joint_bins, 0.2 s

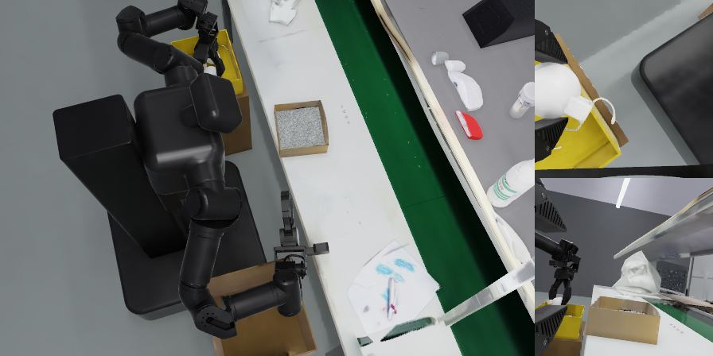R joints 38 -43 -22 -115 -96 63 45, 238 -156 156, 22 97 4, 16 0 -99, 85. L joints 52 49 43 -94 -31 -56 -72, 120 499 -35, -3 -18 -98, -85 53 -7, 65. Camera 14 -705 1721, 11 37 -92, 96 -28 0

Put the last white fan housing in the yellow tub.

128 128 128 128 128 128 128 203 121 137 115 136 115 138 126 94
